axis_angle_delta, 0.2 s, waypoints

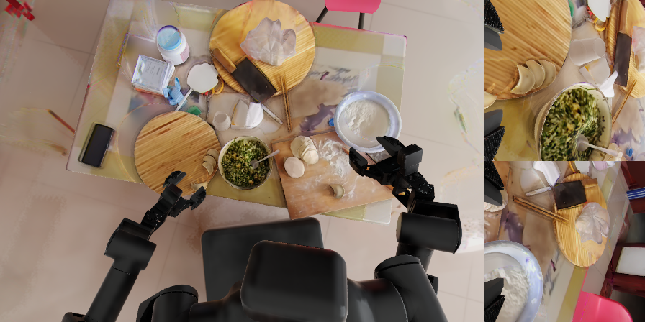R 372 -331 258, 78 21 -58, 26 -97 0, 82. L 333 230 107, 54 -49 -68, -70 -71 -4, 69. Camera 221 68 1149, 15 -2 -99, -13 -99 0

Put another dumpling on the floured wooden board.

left position: -1.1 -0.2 -1.0; rotation: -0.09 0.01 1.00 10.5; gripper: 6.9
